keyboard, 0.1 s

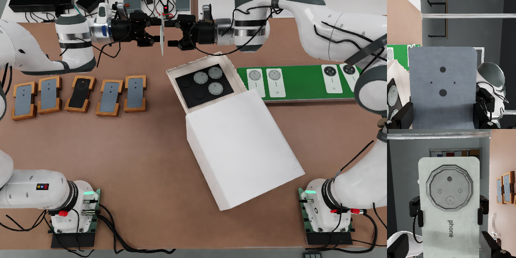R -110 647 599, -100 0 -2, 0 100 0, 89. L -127 655 622, 100 3 2, 3 -100 0, 73. Camera 1047, -2 94 35, 100 2 0

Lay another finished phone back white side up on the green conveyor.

L> d1 x11
